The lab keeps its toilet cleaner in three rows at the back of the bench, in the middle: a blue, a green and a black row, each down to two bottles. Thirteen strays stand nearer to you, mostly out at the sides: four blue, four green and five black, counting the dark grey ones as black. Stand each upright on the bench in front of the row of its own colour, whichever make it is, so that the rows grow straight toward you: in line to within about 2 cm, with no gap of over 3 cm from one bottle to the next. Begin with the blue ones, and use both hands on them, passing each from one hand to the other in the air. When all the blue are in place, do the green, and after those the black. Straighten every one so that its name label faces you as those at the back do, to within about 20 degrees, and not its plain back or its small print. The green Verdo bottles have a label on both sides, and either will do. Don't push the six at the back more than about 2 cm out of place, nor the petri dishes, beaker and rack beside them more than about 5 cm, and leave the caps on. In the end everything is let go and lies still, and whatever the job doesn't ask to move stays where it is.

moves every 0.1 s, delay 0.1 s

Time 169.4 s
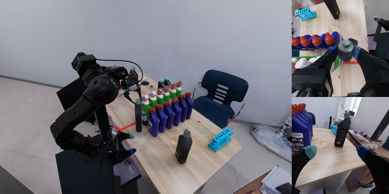C537 R487656360599496516515476404092e421608337 L488637414550573453417525451031e425616474

L487501526499498500490
L485504537500497501490
L491505526501497501490
L492504524500497501490
L491502526499498501490
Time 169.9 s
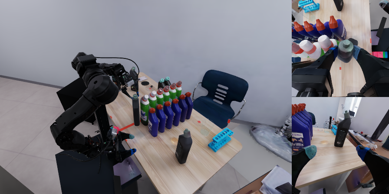C537 R487656360599497516515476404092e421608337 L484636425553571453419525447031e412612479

L490504538501496502490
L494506528501496501490
L499504526500495501490
L501503528498495501490
L503503539500493501490
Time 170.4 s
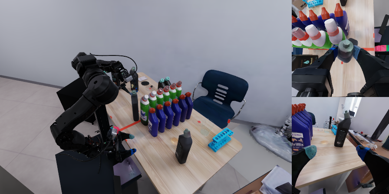C537 R487656360599497516515476404092e421608337 L482636439555570455422525443031e404606482

L502505530501494502490e492486504
L507504527501494502490e499490504
L513501526498494501490
L518500535499491500490
L512501526500493501490
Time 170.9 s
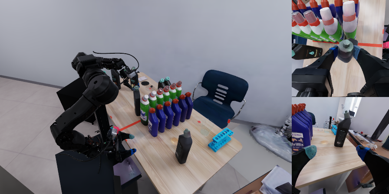C537 R487656360599497516515476404092e421608337 L486638454559571462428525435031e403602483

L515499523500494501490
L521498522499494500490
L526498530500491500490e519498504
L516500523501493501490e511494504
L517500521500493501490
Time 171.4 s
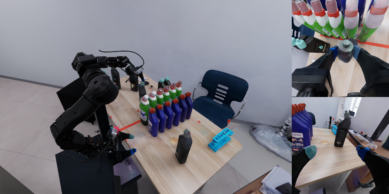C537 R487656360599497516515476404092e421608337 L495637466563572470436526428031e410603484

L523499520498493500490
L529498526499491500490
L518499520500494501490
L518500520500494501490
L523501522500492501490e521493501
